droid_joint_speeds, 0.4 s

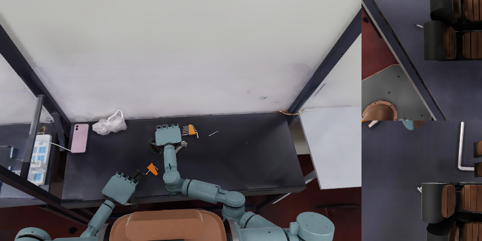R joints 137 -126 1 26 -27 -62 -86, 469 28 61, -27 3 -96, -89 37 26, 76, tips -75 -64 115, -94 -152 119, -71 -165 115, -14 -82 62, 6 -92 54. L joints -56 -74 -55 122 -128 13 -43, 252 159 41, -18 3 -98, 97 -13 -18, 117, tips -79 58 118, -105 188 105, -82 201 100, -12 82 61, 8 92 53. Camera -28 -20 1284, 45 -3 -89, -5 -100 1

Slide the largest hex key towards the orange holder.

[0.11, -0.07, -0.39, -0.19, 0.41, 0.02, 0.17, 0.47, 0.000, 0.000, 0.000, 0.000, 0.000, 0.000, 0.000, 0.000, 0.000, 0.000, 0.000, 0.000, 0.000, 0.000, 0.000, 0.00, 0.00, 0.00, 0.00, 0.00, 0.00, 0.00, 0.21, 0.000, 0.000, 0.000, 0.000, 0.000, 0.000, 0.000, 0.000, 0.000, 0.000, 0.000, 0.000, 0.000, 0.000, 0.000]
